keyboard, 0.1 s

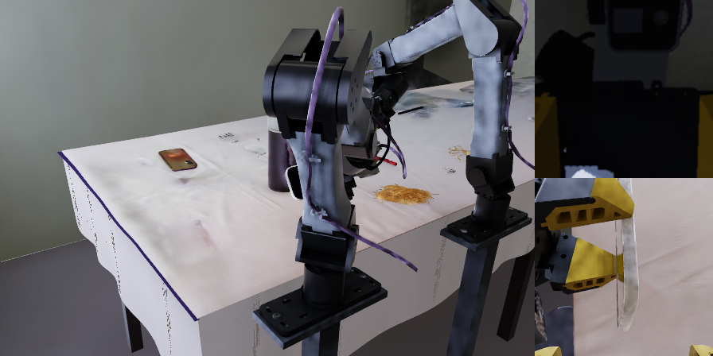R 200 278 953, -62 49 -61, -37 50 78, 45. L 116 347 858, -23 56 79, 29 82 -50, 76. Camera 448, 0 38 93, 100 0 0

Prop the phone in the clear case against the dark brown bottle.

R> s1 x1 L> x21
